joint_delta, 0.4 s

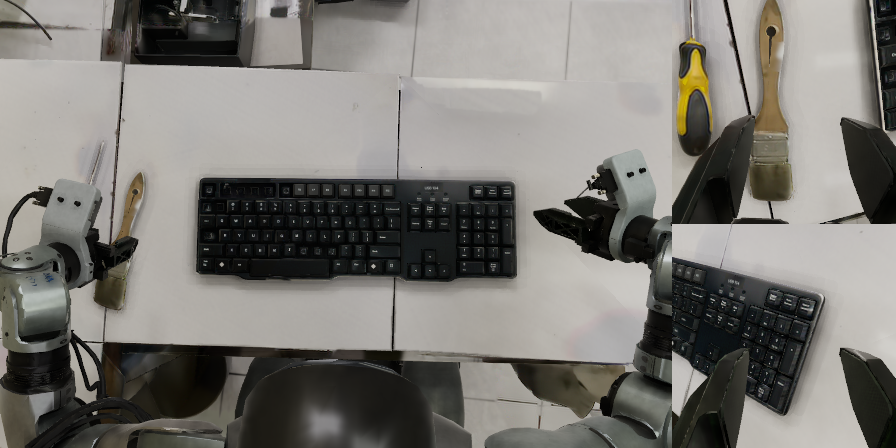R joints -25 -51 -11 5 18 72 70, 254 -248 105, 33 55 -77, 29 -83 -47, 50. L joints -4 57 23 -18 -16 83 -52, 200 304 82, 33 -19 -92, -21 -97 13, 50. Camera 164 13 878, 8 1 -100, 4 -100 -1

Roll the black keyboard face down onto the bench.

R309563687873438362555499 L223462279860451441387501
